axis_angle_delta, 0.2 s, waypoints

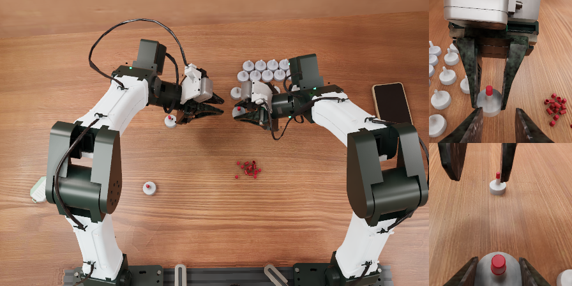R 387 -35 87, 9 87 -49, 100 -9 2, 32. L 379 16 140, -7 -92 -40, -100 7 3, 26. Camera 27 9 911, 32 2 -95, -1 -100 -3

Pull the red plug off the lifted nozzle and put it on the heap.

right position: -0.9 0.2 -0.2; rotation: 0.56 0.75 0.35 2.5; gripper: 2.0
left position: 0.1 -0.3 -0.3; rotation: 0.80 0.46 0.38 0.8; gripper: 2.6
